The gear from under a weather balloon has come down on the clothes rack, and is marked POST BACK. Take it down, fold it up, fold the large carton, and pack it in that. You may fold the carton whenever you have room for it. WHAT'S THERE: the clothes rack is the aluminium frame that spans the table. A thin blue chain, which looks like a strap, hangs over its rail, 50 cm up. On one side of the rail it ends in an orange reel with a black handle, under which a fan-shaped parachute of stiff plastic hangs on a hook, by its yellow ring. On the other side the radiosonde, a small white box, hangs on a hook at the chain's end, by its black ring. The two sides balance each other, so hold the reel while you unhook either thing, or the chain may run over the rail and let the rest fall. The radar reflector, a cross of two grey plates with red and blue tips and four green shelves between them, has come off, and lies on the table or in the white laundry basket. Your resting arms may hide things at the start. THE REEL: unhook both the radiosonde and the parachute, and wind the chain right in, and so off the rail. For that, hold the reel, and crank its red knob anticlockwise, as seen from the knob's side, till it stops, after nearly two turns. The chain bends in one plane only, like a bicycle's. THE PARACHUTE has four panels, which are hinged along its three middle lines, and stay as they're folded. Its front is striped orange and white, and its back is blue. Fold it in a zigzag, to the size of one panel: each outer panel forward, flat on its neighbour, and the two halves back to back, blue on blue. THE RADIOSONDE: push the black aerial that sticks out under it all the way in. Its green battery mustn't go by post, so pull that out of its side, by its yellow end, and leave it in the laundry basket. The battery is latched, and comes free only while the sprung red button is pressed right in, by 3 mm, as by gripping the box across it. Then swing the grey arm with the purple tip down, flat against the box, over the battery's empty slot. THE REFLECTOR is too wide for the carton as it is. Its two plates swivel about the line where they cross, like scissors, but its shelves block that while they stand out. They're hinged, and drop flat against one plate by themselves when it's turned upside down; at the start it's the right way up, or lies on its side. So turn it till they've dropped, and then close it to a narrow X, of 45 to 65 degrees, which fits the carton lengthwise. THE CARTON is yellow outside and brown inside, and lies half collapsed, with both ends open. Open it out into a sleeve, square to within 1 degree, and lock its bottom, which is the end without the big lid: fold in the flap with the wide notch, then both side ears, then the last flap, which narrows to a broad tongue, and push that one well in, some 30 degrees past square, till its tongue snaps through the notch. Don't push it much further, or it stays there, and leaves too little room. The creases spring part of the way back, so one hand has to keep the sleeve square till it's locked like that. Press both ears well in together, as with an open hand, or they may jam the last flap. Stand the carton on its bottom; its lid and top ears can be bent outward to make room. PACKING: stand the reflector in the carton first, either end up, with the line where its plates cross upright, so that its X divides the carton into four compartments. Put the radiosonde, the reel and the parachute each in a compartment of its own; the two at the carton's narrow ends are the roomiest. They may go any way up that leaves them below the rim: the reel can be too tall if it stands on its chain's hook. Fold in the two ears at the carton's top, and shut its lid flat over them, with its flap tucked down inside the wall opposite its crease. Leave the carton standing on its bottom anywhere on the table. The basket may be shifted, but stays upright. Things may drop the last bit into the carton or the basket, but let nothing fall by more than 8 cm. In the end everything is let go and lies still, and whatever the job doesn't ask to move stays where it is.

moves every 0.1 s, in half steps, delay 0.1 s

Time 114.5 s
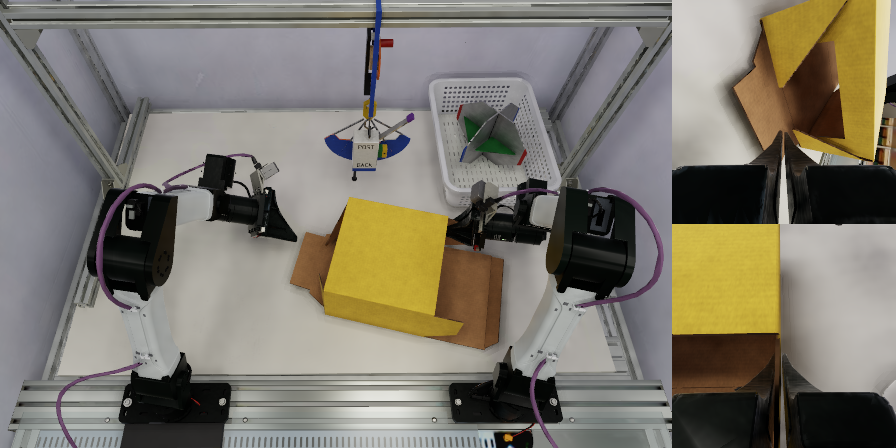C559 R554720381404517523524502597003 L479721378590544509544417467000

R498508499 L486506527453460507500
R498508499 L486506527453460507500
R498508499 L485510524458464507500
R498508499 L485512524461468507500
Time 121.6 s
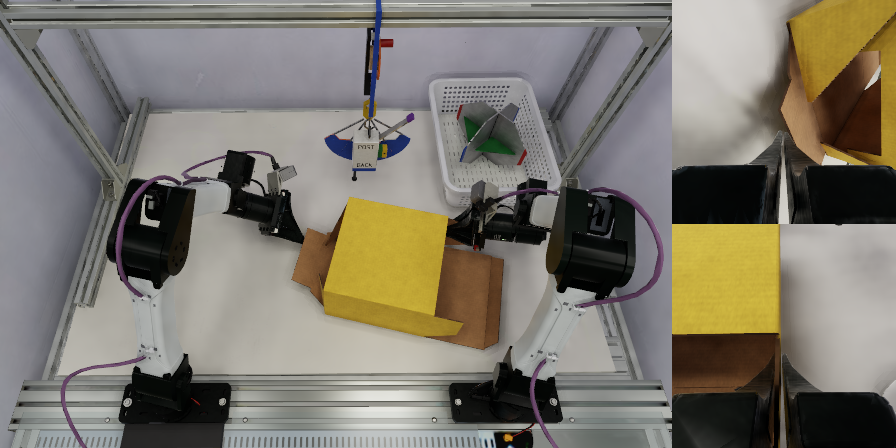C559 R554720381404517523524502597003 L483730381584554505550426456000

R498508499 L509476500502506492500
R498508499 L509476500503506490500
R498508499 L508476502502506492500
R498508499 L508476502504506493500
R498508499 L508476502504506493500
R498508499 L508478502505504491500
R498508499 L508478502505504491500
R498508499 L508478502504504493500
R498508499 L508478502504504493500
R498508499 L516484499504504493500
R498508499 L523490499505504491500
R498508499 L529490497503504490500
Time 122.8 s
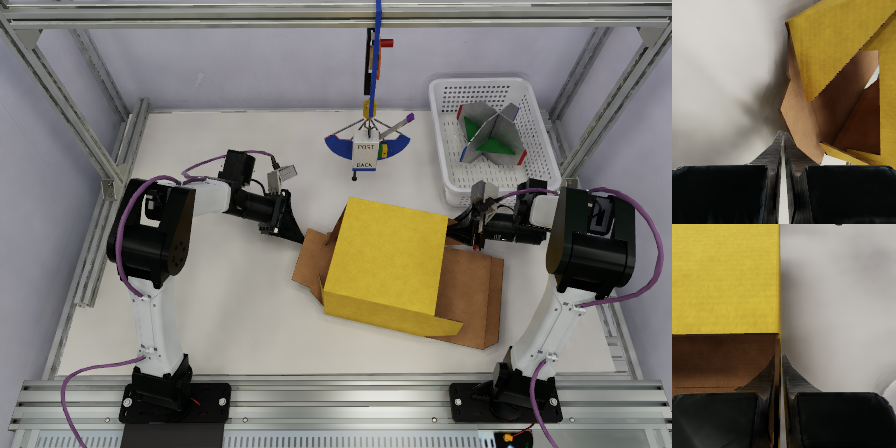C559 R554720381404517523524502597003 L483729381584554504550426455000

R498508499 L530492495502504492500
R498508499 L526486493499502493500
R498508499 L522478491498502495500
R495508502496498498498 L523472490497502494500
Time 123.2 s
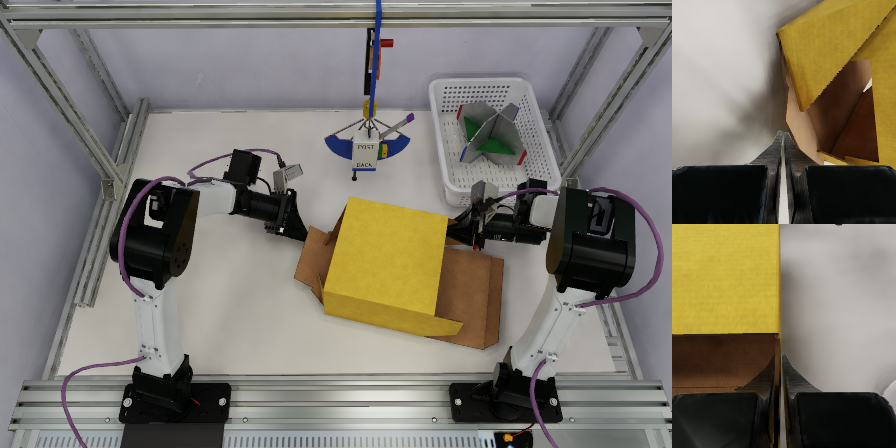C559 R554720381404517523524502597003 L486729381585552505548426453000

R492508503 L529466488498502495500
R494508503 L528466490498502495500
R488508505494498499498 L533462488501504494500
R486508506489498499498 L535456489502504492500
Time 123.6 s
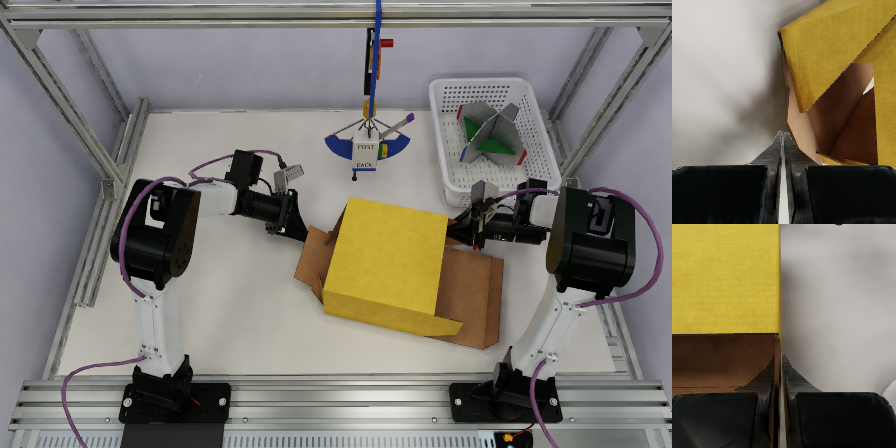C559 R554720381404517523524503597003 L487729381584554505550426455000

R483508507488498501498 L540454487503506490500
R480508508488498501498 L543448486504506488500
R478506507489496499498 L546444485506508489500
R474508507489496499498 L546442485506508488500
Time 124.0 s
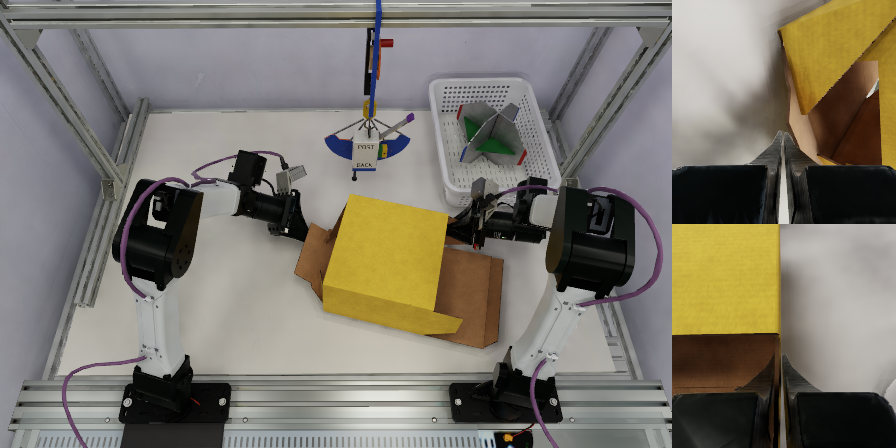C559 R554720382404517524525507596003 L488730380583555505552426457000

R475508505492494498498 L537442490508508488500
R480508503494496499498 L527446496508506488500
R484508501494496499498 L521452499508504488500
R487508500 L517454502507504490500
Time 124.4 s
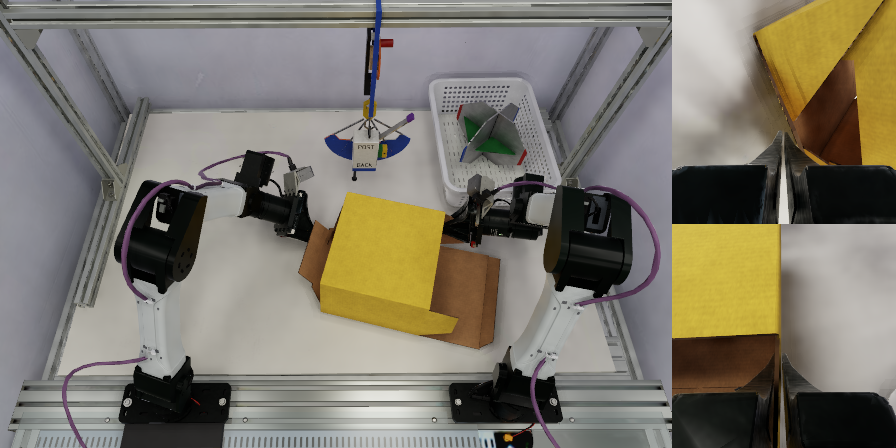C559 R553720383404518523525510596003 L492728379584555503550425457000

R487508500 L518454500507504490500
R487508500 L516454499507504490500
R487508500 L516454499507504490500
R485508499 L516454499507504490500
R485508499 L516454499509504491500
R485508499 L516454499509504491500
R488508498 L515456501510504489500
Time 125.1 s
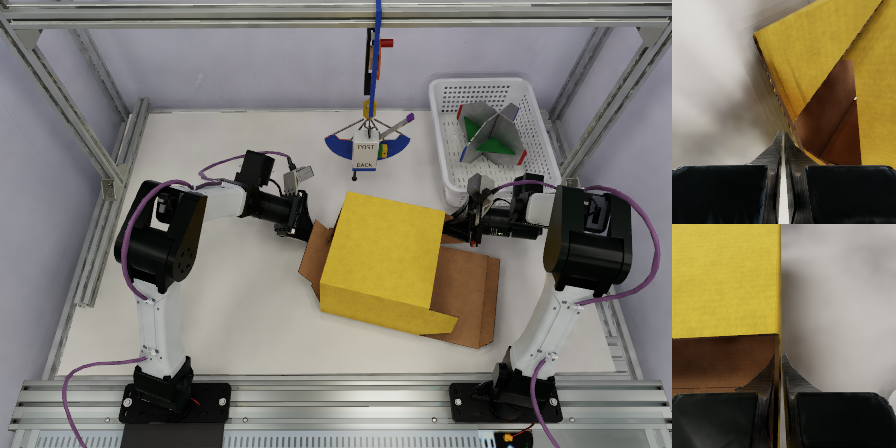C559 R553720383404518523525511596003 L492728379584554503550425457000

R488508498 L516456499509504491500
R486508497 L516456499509504491500
R487508500 L516456499509504491500
R488508498 L516456499509504491500
R488508498 L516456499509504491500
R488508498 L515458501507504490500
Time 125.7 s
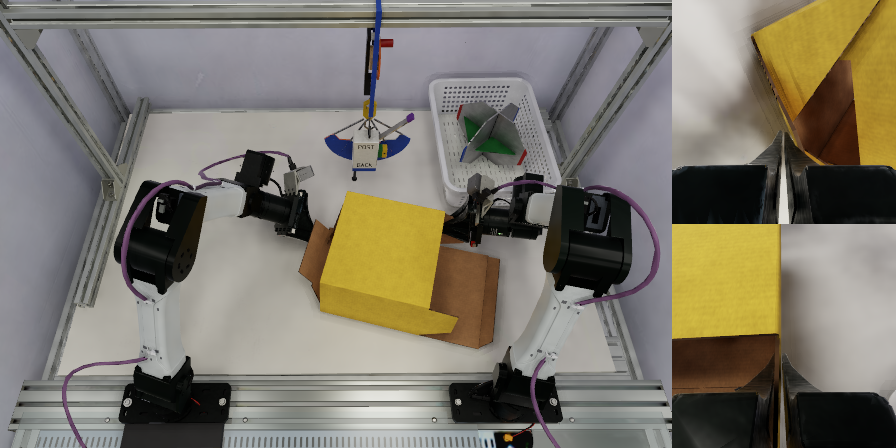C559 R553720383404518522525511596003 L492727378584554503550425457000

R488506498 L510468503506504492500
R488506498 L505482503504502493500
R488506498 L506486501501502494500
R487506500 L506486501501502494500
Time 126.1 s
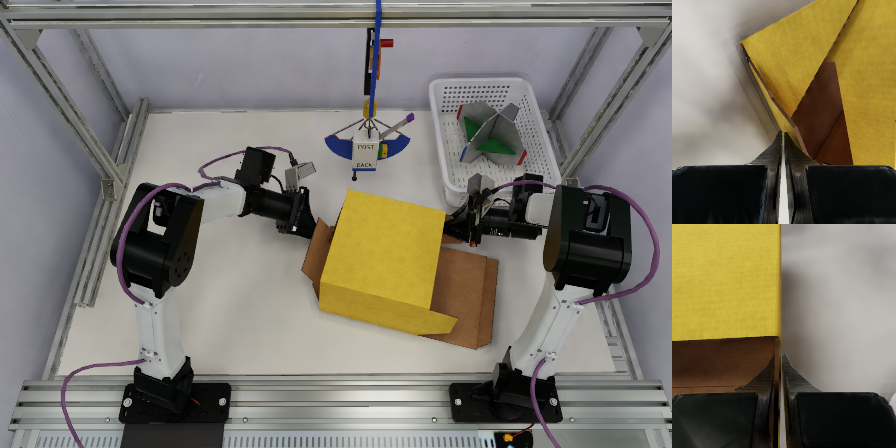C559 R552720383404517522524511596003 L493724379585553504549426455000

R490506493507496495498 L513490500502502492500
R495508488517496493498 L519492498502502492500
R496508487520496492498 L529492497500500487500
R497508485521496490498 L536492496496498482500
R496508487516498490498 L539492493493496478500
R497508489514498491498 L539490495492496476500
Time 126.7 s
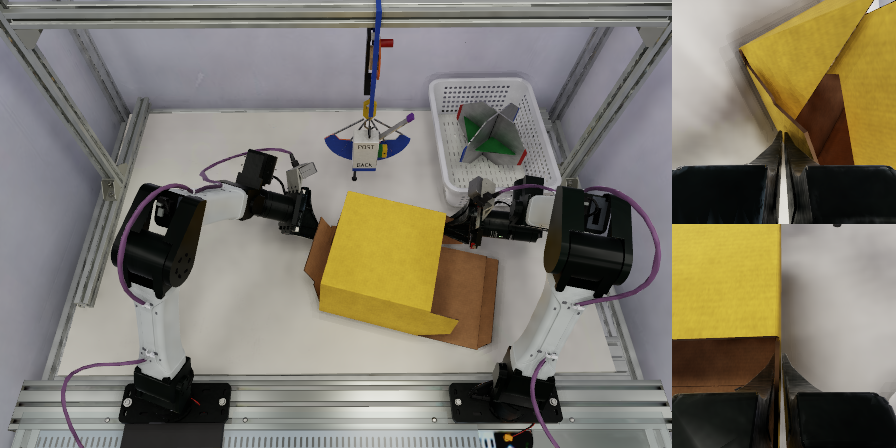C559 R552720382404516523524507597003 L495724379586551506548424456000

R497508492511498492498 L539488495493498474500
R497508494506498492498 L539488493493500474500
R497508494506498492498 L542488493493500474500
R497508494506498492498 L542488493494502472500
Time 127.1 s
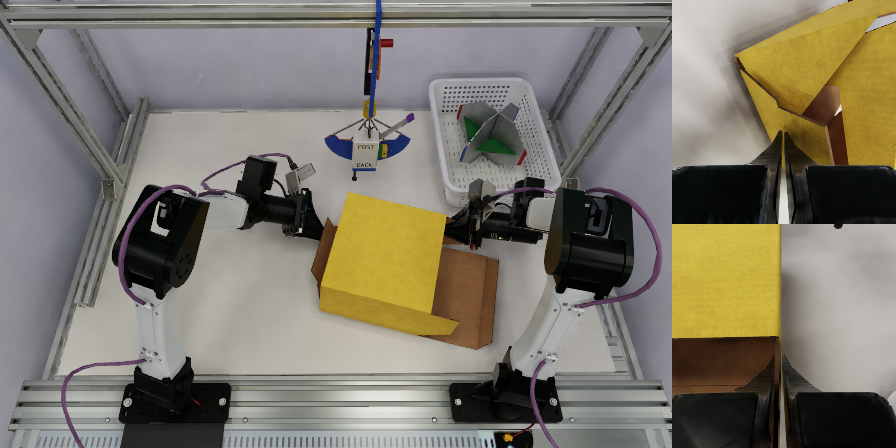C559 R553720382404516523524505597003 L498724379589545509545420462000

R497508494506498492498 L539490493495504475500
R497508494506498492498 L532492494495506479500
R497508494506498492498 L524502492496506487500
R497508494506498492498 L516514490493506492500
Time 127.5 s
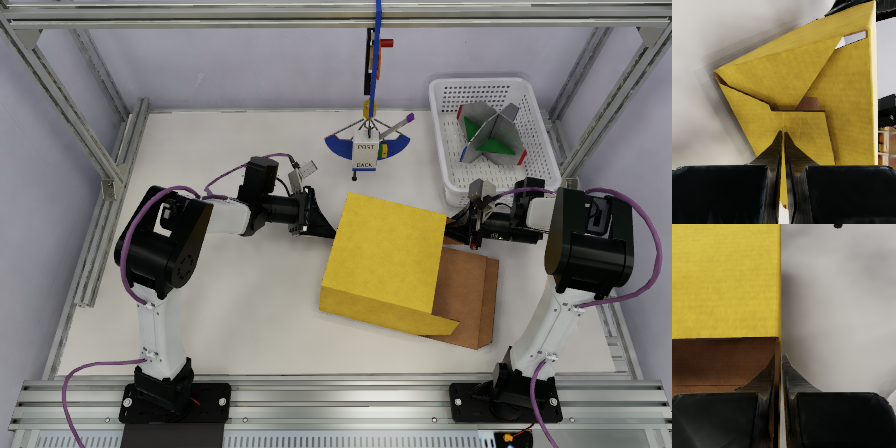C559 R553720382404516523524505597003 L501720379592537511538416462000

R497508494506498492498 L510520489493506496500
R497508494506498492498 L510522489493506496500
R497508494506498492498 L510522489493506496500
R497508494506498492498 L510522489493506496500
R497508494506498492498 L510522489493506496500
R496508491511498492498 L510522489493506496500
R495508488516498490498 L510522489493506496500
R494508490516498490498 L510522489493506496500
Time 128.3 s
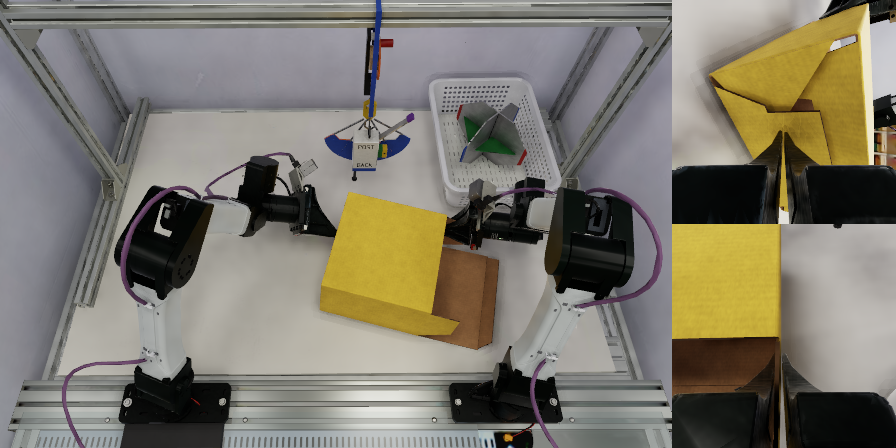C559 R553720382404516523524504597003 L502720379593536511537415462000

R496508491514498491498 L510524489493506496500
R494508495509498491498 L510524489495506497500
R496510495509498491498 L510524489495506497500
R496510495507498490498 L510526489495506497500
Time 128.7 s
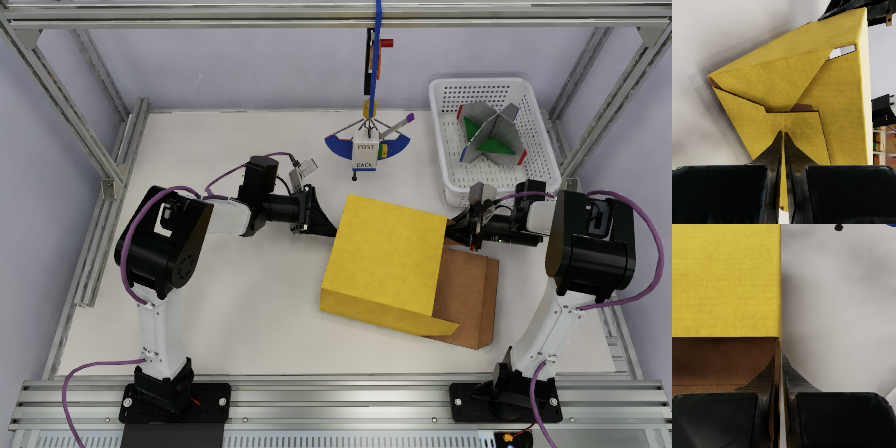C559 R553720381404515524524501597003 L502719379593535511537415462000

R496508495506498492498 L510526489495506497500
R494510495506498492498 L510526489494506499500
R496508495507498490498 L510526489494506499500
R494508495507498490498 L520524488493504492500
R494510495506498492498 L528526485489502486500
R494510495506498492498 L535524484489502483500
R493508496506496492498 L541524483489502483500
R489508494506496492498 L542522479488504485500
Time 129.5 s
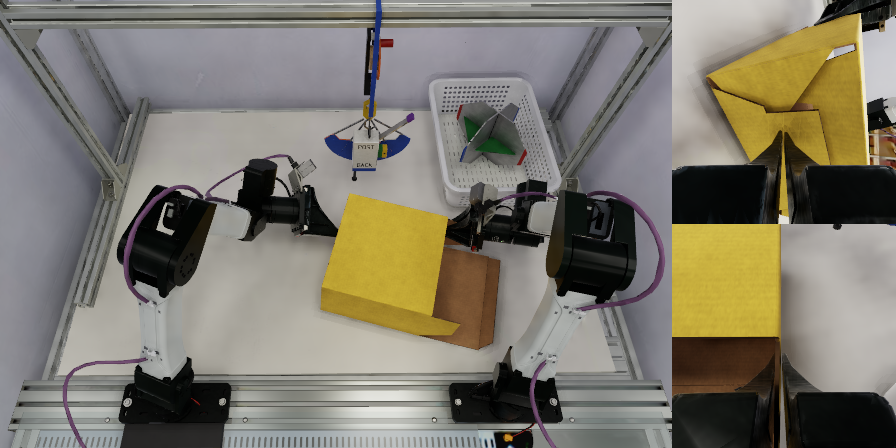C559 R553720381404516525525501597003 L503720380594531513533413464000

R488508494506496492498 L546522477489506486500
R488508494506496492498 L549522476489506486500
R486508493506494492498 L552522473492506485500
R486508493506494492498 L550522472493506487500
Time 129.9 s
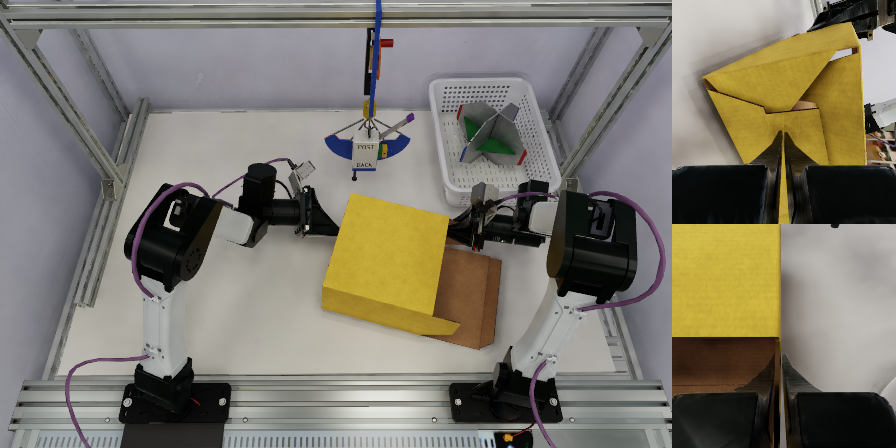C559 R554720381405516526526500597003 L504720380596525514528410468000

R483508493505494494498 L547520470495508493500
R481508493505494494498 L544520471496508495500
R481508493505494494498 L542522472496508498500
R481508493505494494498 L540522471496510498500
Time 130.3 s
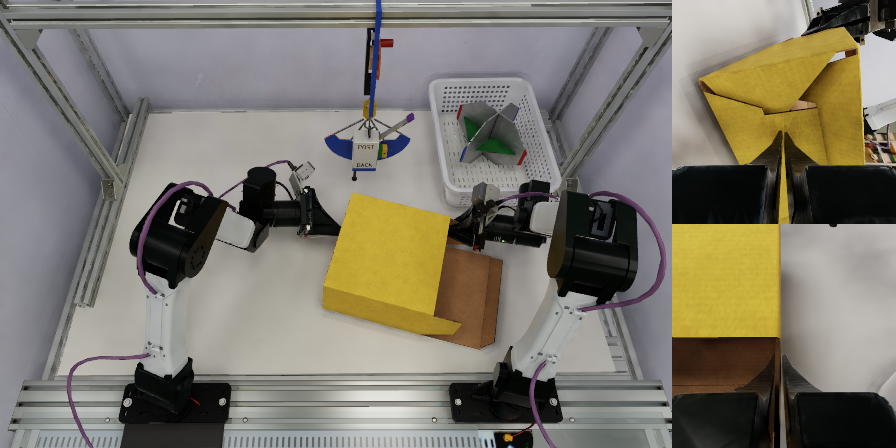C559 R554720381405516526526500596003 L505719380597521515525408469000

R480508492505494494498 L540524471498510499500
R480508492505494494498 L540526471497510501500
R480508492505494494498 L538526470497510501500
R480508492505492494498 L538526470497510501500
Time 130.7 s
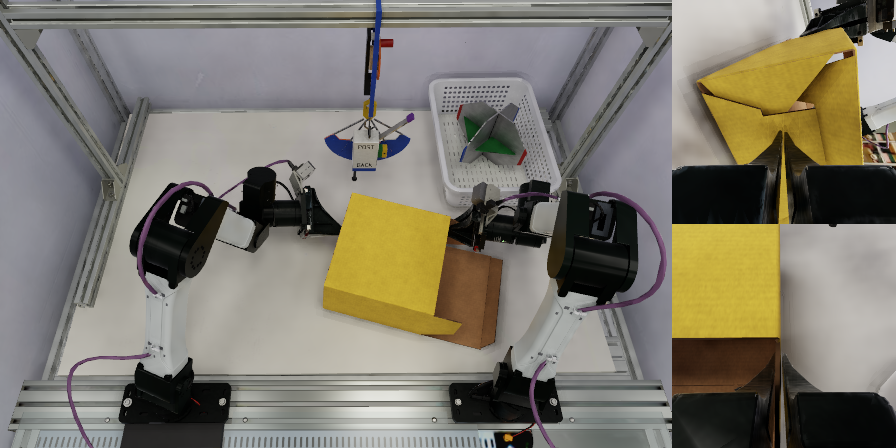C559 R555720381405516526527500596003 L506719380597521515524408469000

R479508493505492494498 L545526469497510501500
R477508493505492494498 L551526468497510501500
R476508494505494494498 L555526468497510501500
R476508494505494494498 L552526469497508501500
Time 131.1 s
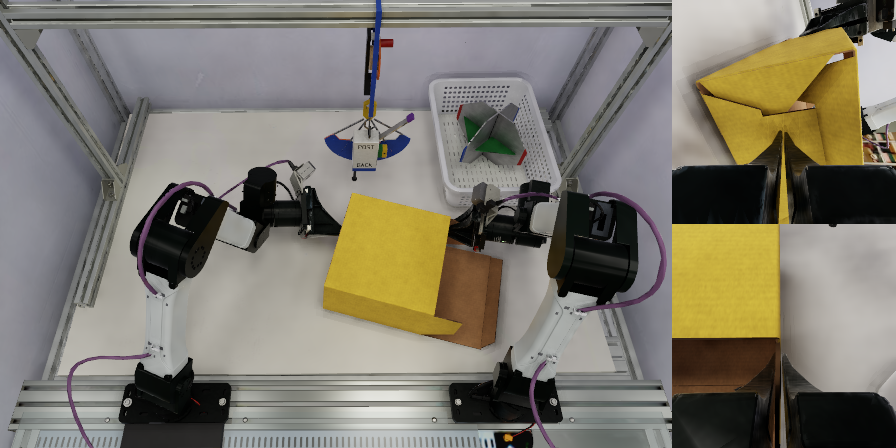C559 R555720381405516526527500596003 L507719380597521514524408469000

R476508494505494494498 L538528479496506500500
R479508493505494494498 L522532493495500502500
R481506493505494496498 L511534501494498503500
R481506493505494496498 L511536501494498503500
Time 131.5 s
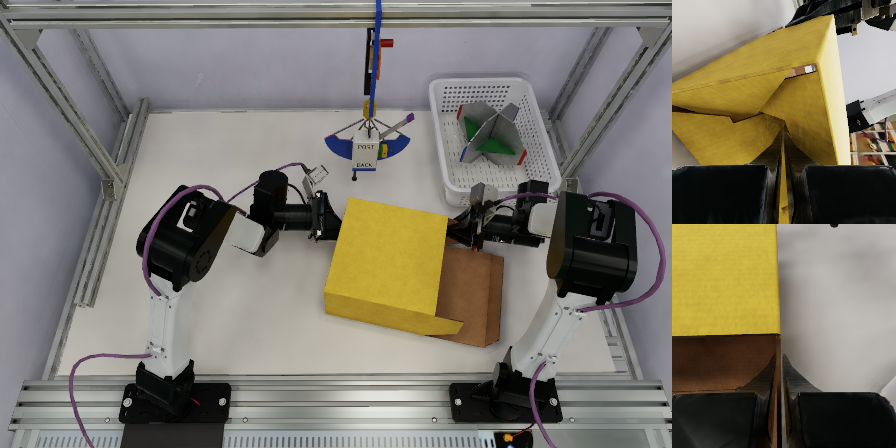C559 R554720382405517526526499597003 L512718376598519510521408467000

R481506493505494496498 L511536501494498503500
R481506493505494496498 L511536501494498503500
R481506493505494496498 L511536501494498503500
R484506492505494496498 L501538503495498504500
R488506492503494495498 L494540503497498505500
R491506491503494495498 L487542504499498506500
R493506492502494496498 L478544504499498506500
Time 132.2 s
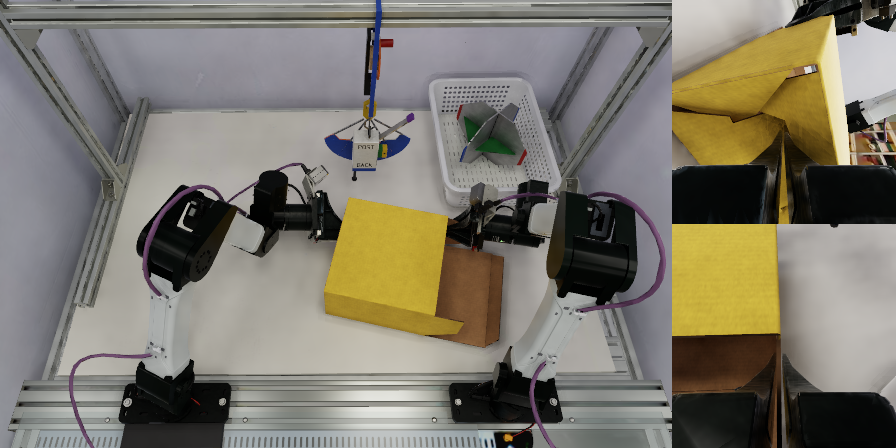C559 R554720381405517526526499597003 L512718376598519509521408467000

R497506494502494496498 L469546507500498509500
R498506495500494496498 L462546508502498510500
R500506496 L441542510506498514500
R500506496 L418536514510498519500
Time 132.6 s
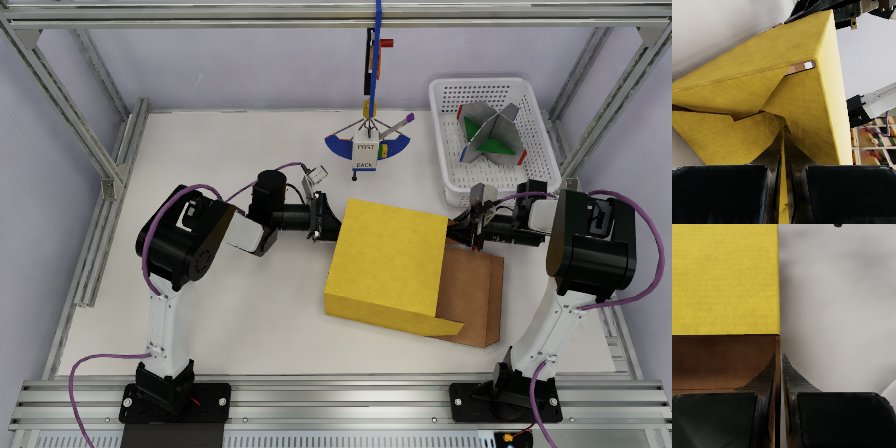C559 R554720381404517524524499597003 L510718375598519507520409464000

R500506496 L400520516526502525500
R500506496 L393500515541508530500
R501506498 L401490505554518535500
R501506498 L410484500563524539500
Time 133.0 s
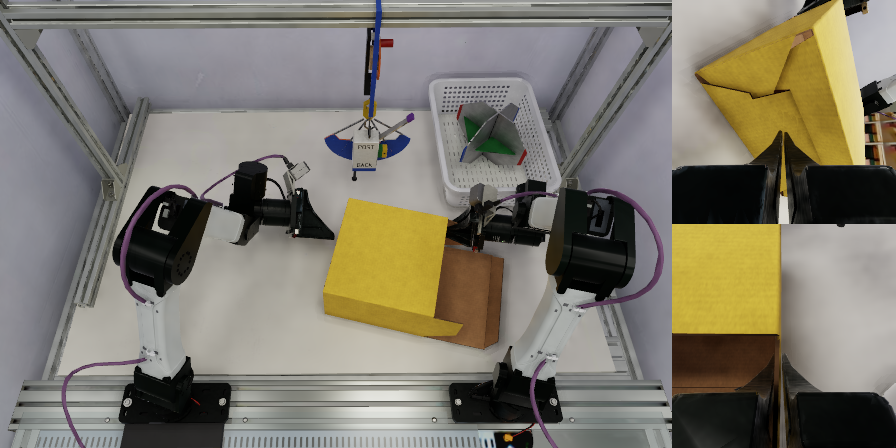C559 R554720381404517523523499597002 L498717377596526508526416452000

R501506498 L415484499567528539500
R501506498 L415490490567528544500
R501506498 L411494490566528546500
R501506498 L410494492568526547500
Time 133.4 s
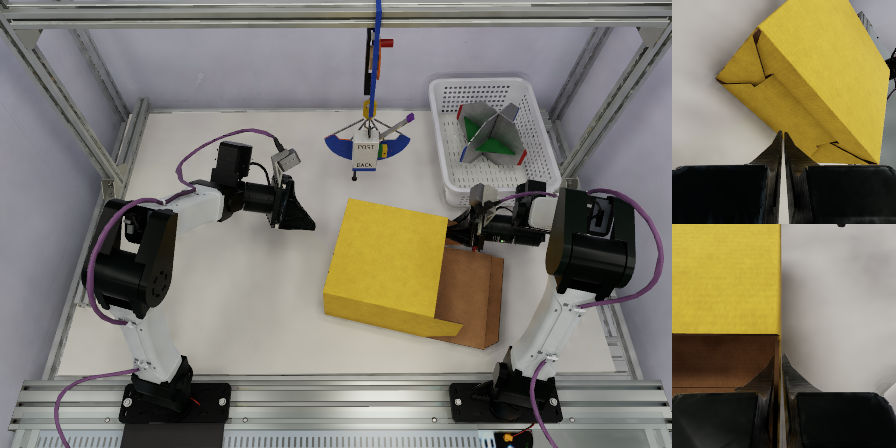C559 R554720381404517523523499597003 L489708377593536506527442423000

R501506498 L427506498548518538500
R501506498 L444520500528510528500
R501506498 L460532504510502521500
R501506498 L467536508501498516500
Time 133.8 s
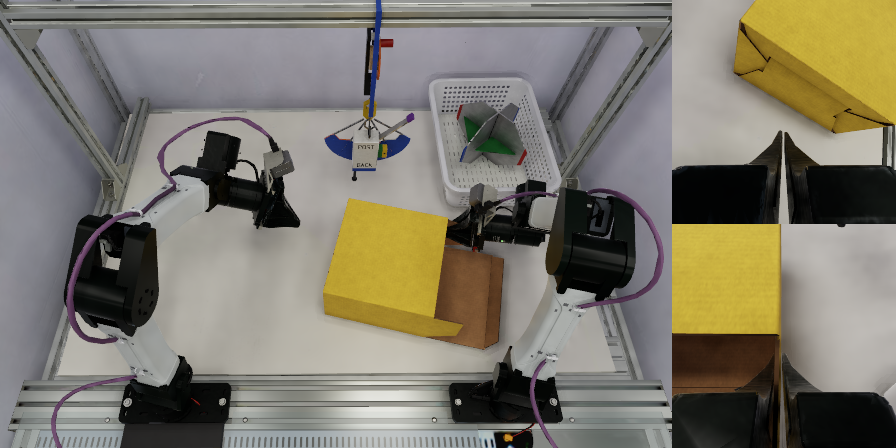C559 R554720381404517523523499597003 L483703376589545506523467408000

R501506498 L469532511499494515500
R501506498 L471528512498494512500
R501506498 L472528515496492512500
R500506500 L473526513496492512500
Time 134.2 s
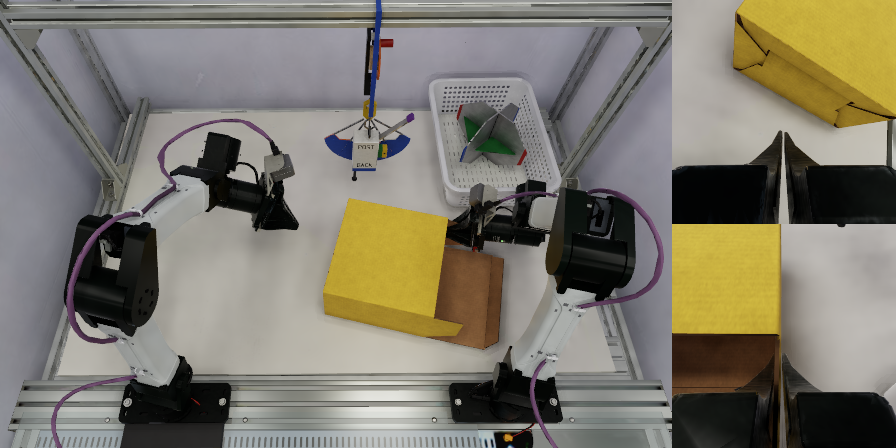C559 R554720381404517523523499597003 L482704375588546505522469407000

R501506498 L473526513496492512500
R501506498 L473526513496492512500
R501506498 L473526513496492512500
R501506498 L473526513496492512500
R500506500 L473524513496492512500
R501506498 L473524513494492511500
R501506498 L473524513495494509500
R501506498 L475524514497494510500
R501506498 L475524514497494510500
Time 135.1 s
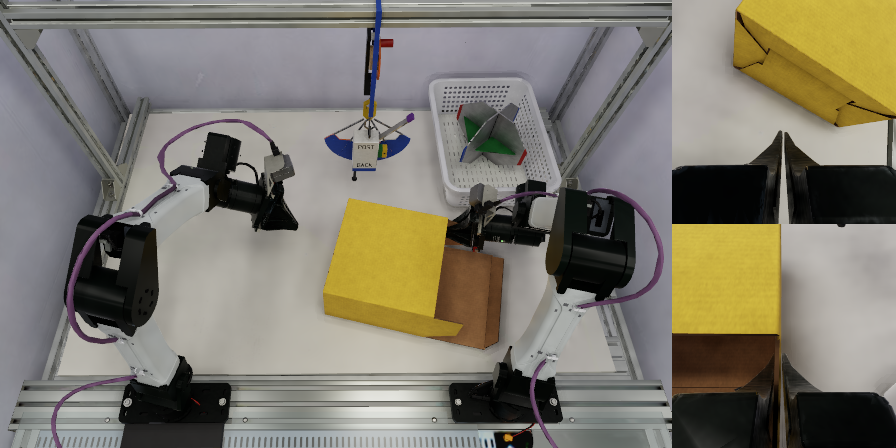C559 R554720381404517523523499597003 L482705375588547506522469407000

R501506498 L475524514497492510500
R501506498 L475524514495492509500
R501506498 L475524514495492509500
R501506498 L475524514495492509500
R501506498 L475524514495492509500
R501506498 L475524514495492509500
R503506499 L478522511495494509500
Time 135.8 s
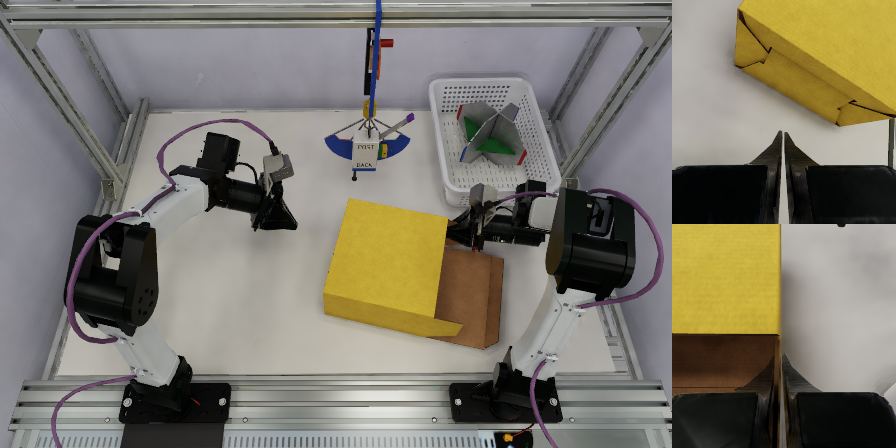C559 R554720381404517523523499597003 L481705376588547506523470408000

R500506500 L486520506496496507500
R500506500 L494518503497500505500
R502506501 L498514504
R502506501 L498514504
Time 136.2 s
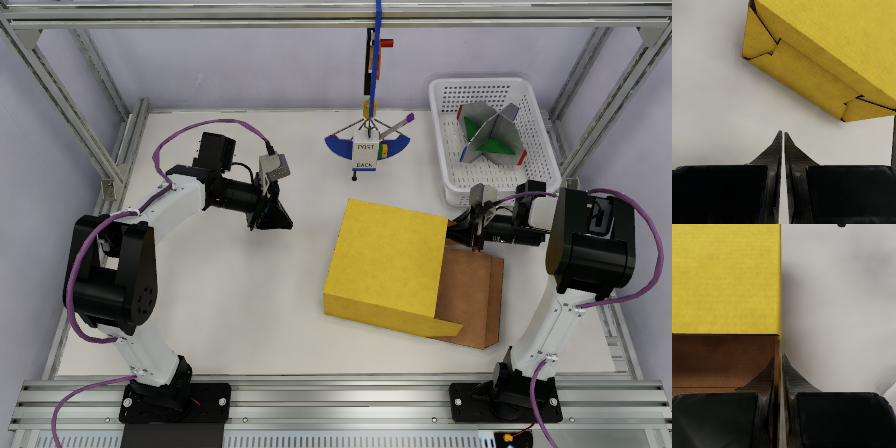C559 R554720381404517523523499597003 L479706376587549508526470408000

R502506501 L498512504
R502506501 L500512504
R502506501 L500512504
R498482499 L500510504
R495458497501496494498 L500510504
R480430494499486484498 L500510504
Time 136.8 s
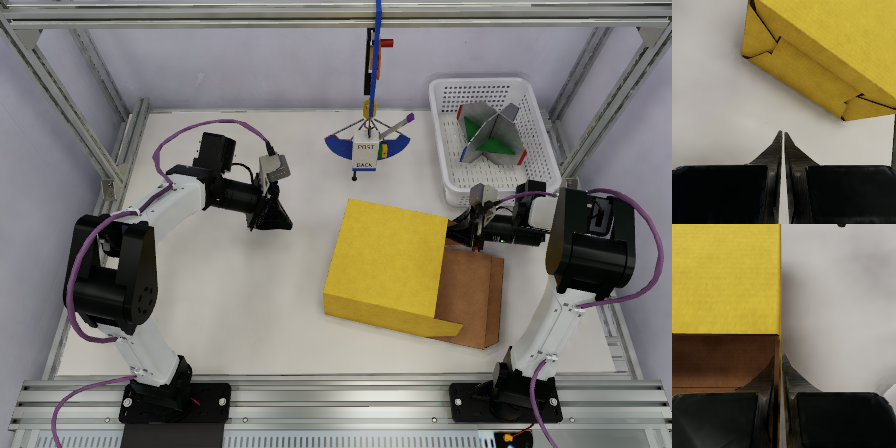C559 R554720381404517523523499597002 L479706376586550508526470408000

R464404491499474475499 L500512504
R447386484502464465498 L500512504
R437378470506456463498 L500512504
R436376458509456462498 L500512504
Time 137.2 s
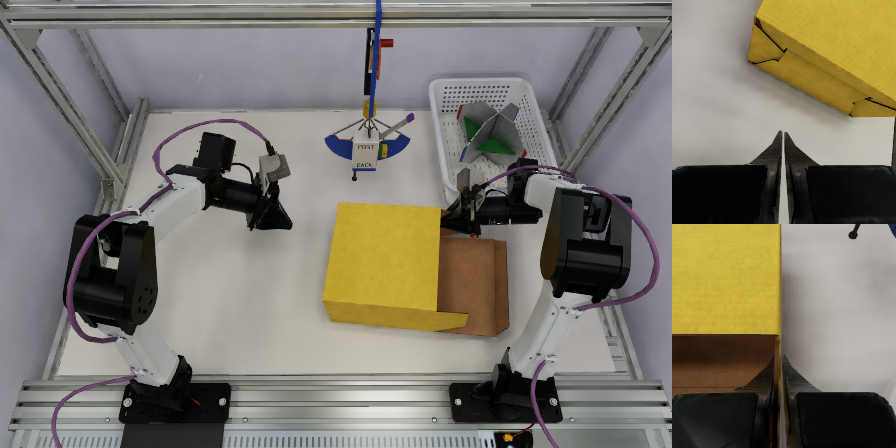C559 R549713382406532511511497599002 L479706376586550508526470408000

R439374453511456461498 L500512504
R442374447518458462498 L500512504
R445374445521458464498 L499510502
R447376441525460465498 L500506500
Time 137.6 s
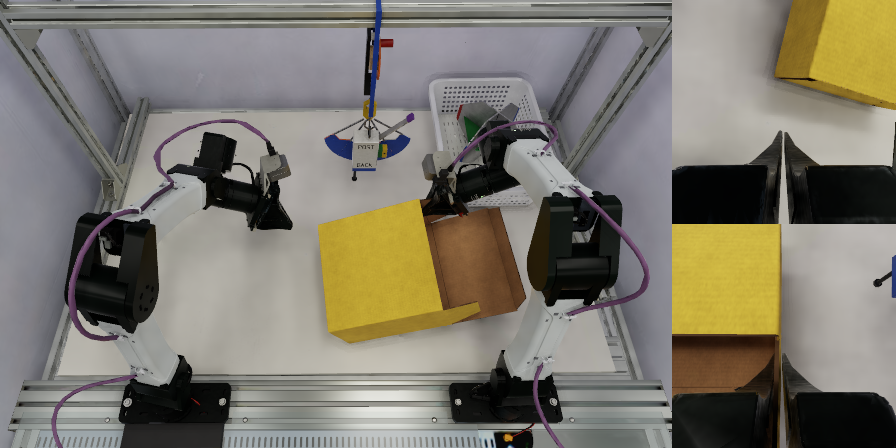C559 R540700379415553492486491599003 L479707377586550508526469408000

R450376440526460466498
R453380439531462466498
R456382437534464468498
R459388436535466471498
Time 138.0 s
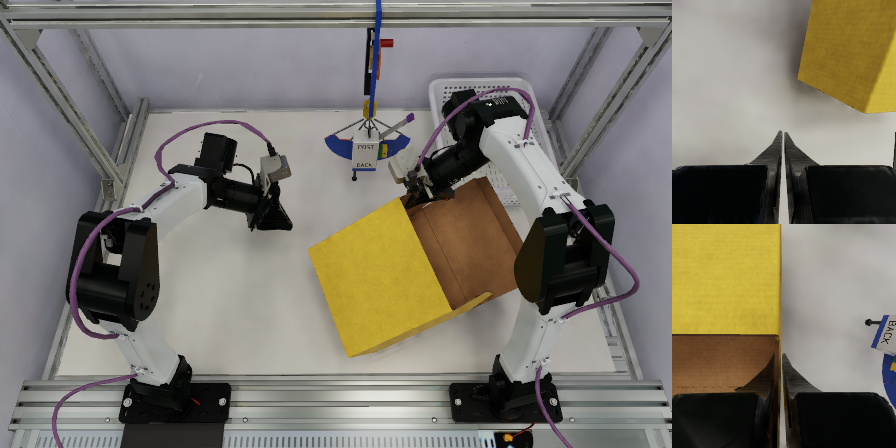C559 R531687374431571484462484591003 L478708377586551507526469409000

R462390435539468473498
R462398438541468474498
R462404438543468473498
R463416440545470474498
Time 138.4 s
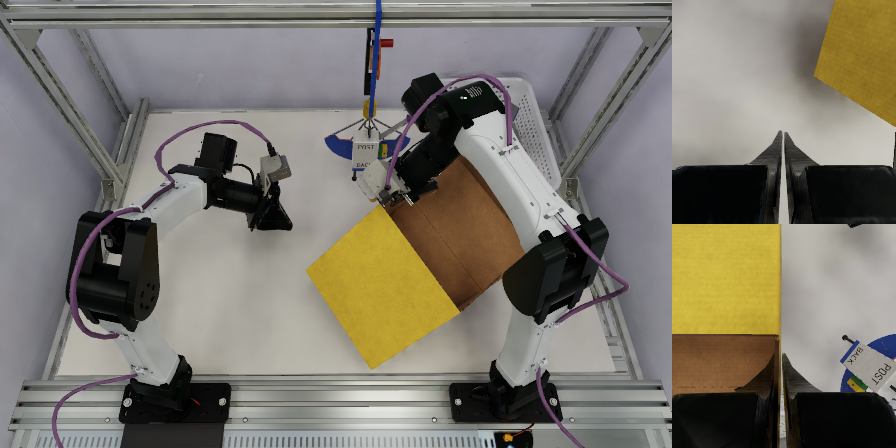C559 R523676368449585486441477577003 L478708377586551507526469409000

R463424445549470476498
R465440450549472476498
R465444455550474477498
R461454462550474478498
